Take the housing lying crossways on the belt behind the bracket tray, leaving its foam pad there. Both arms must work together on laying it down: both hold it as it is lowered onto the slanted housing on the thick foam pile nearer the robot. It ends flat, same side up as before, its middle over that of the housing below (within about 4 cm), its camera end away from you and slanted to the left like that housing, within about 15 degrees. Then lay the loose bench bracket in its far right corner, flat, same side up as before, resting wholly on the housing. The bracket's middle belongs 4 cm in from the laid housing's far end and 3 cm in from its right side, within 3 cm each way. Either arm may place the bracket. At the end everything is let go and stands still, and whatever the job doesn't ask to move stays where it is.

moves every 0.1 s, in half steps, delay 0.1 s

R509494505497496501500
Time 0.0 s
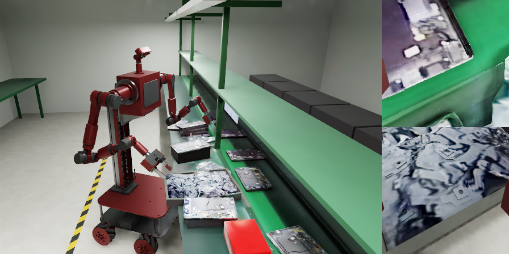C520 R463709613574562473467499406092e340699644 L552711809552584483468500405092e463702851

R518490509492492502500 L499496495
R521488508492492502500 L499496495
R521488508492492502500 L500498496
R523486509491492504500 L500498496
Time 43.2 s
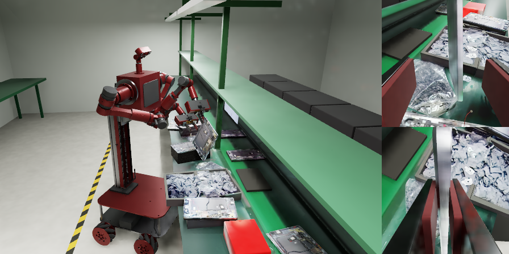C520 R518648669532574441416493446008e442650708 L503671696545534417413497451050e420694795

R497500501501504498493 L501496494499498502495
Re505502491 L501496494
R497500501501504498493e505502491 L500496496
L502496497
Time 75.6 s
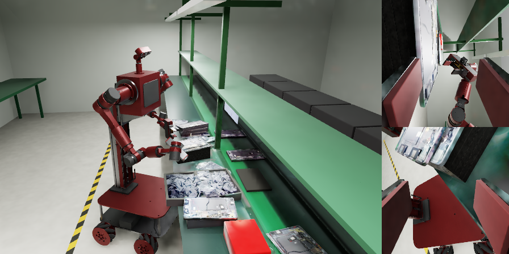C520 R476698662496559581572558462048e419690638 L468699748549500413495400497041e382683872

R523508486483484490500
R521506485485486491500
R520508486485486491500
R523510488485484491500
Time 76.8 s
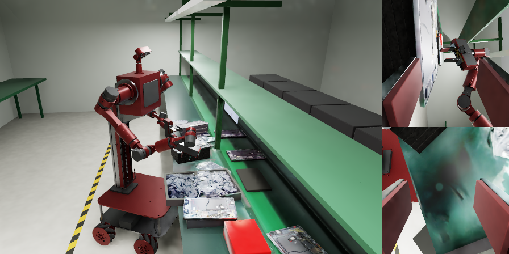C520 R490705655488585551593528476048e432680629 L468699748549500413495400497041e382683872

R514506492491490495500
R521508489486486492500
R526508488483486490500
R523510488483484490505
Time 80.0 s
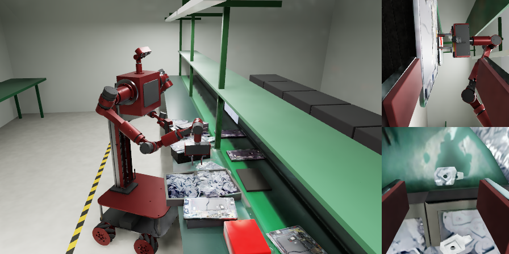C520 R508712646499599511599500510052e439673629 L468699748549500413495400497041e382683872

hold
hold
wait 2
R502510504493498500500
R506522506488496500500
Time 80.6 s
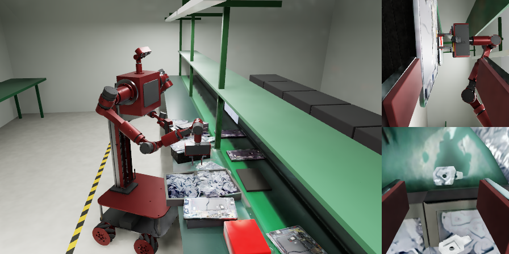C520 R508713646498600509599501510052e439674630 L468699748549500413495400497041e382683872

R506518506491498499500
R502518504494498499500
R502524504494498499500
R502528504494498499500
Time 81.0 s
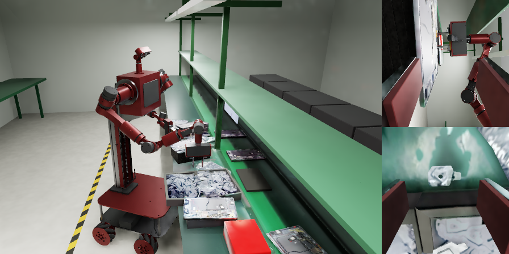C520 R509717646500600503599500512052e439675632 L468699748549500413495400497041e382683872

R505526503
R503520502496500500500
R501518503e496510519
R499518502e494510517
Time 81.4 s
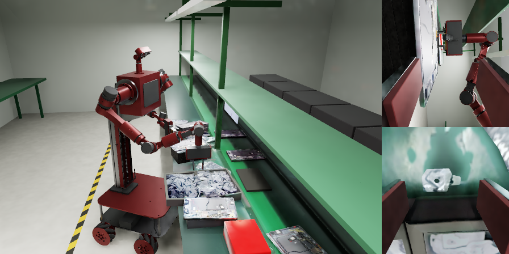C520 R510722647500600500599500513052e438676633 L468699748549500413495400497041e382683872

R499518502
R500516500
R500514500
R500514500
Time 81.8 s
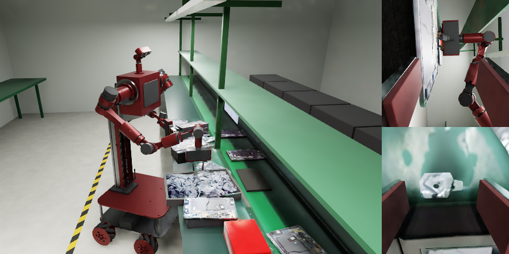C520 R510725647500600500599500513052e437678635 L468699748549500413495400497041e382683872

R500512500
R500510500
R500508500
R499508502
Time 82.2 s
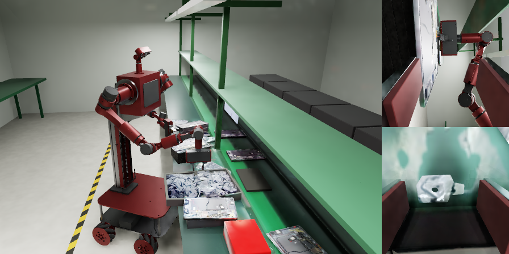C520 R510727647500600500599500513052e436678635 L468699748549500413495400497041e382683872

R499508502
R500508500
R500506500
R500506500
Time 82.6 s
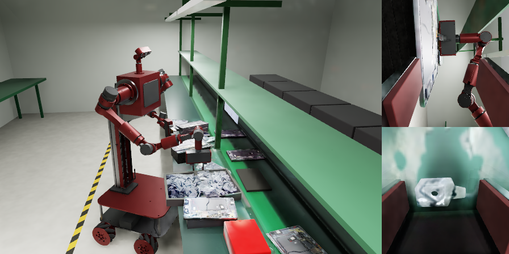C520 R510728647500600500599500513052e436679635 L468699748549500413495400497041e382683872

R500506500
R500506500
R500506500e497504512
R500506500e499504513
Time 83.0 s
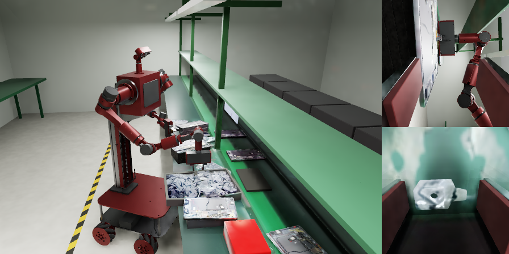C520 R510730647500600500599500513052e436679636 L468699748549500413495400497041e382683872

R499506502
R499506502
R500506500
R500506500
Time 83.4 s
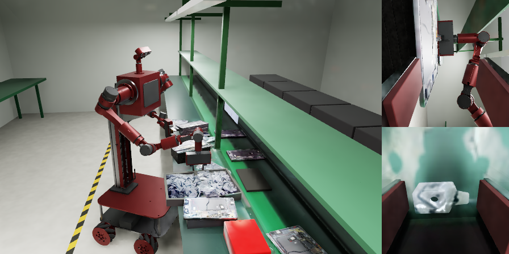C520 R510731647500600500599500513052e435680637 L468699748549500413495400497041e382683872

R500504500
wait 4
R500504500
R500506500
R500506500
R502504501500500500480
R502502501500500500480
R497506501500500500492
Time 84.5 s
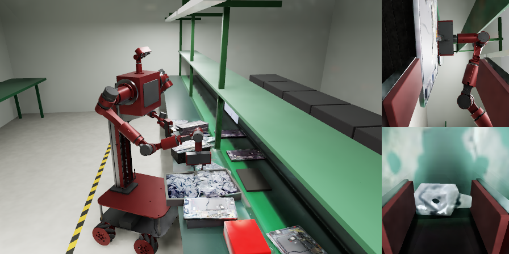C520 R510731647500600500599500513041e435680637 L468699748549500413495400497041e382683872

R498498499500500500493
R498500499500500500493
R500502500500500500493
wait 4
R499490502
R498476503
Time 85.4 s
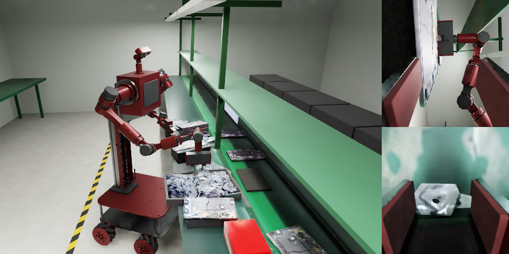C520 R510731647500600500599500513041e435680637 L468699748549500413495400497041e382683872

R498472503
R499476502
R501474503
R501472503
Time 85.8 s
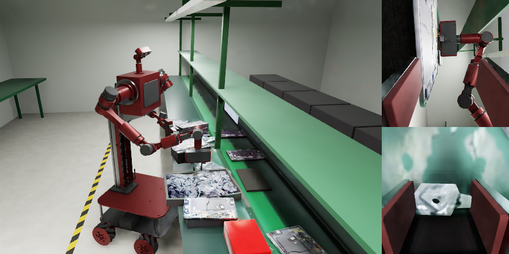C520 R509726647500600500599500513041e436679637 L468699748549500413495400497041e382683872

R501472503
R501472503
R501472503
R501472503
